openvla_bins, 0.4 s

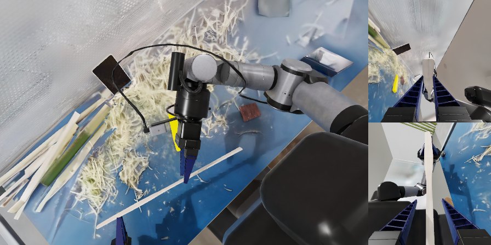R -2 142 755, -19 98 8, -14 -11 98, 66. L -172 253 744, -9 -99 -12, 14 11 -98, 26. Camera 979, -1 -17 -98

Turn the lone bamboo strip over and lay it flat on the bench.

130 124 128 128 128 128 179 128 128 128 128 128 128 0
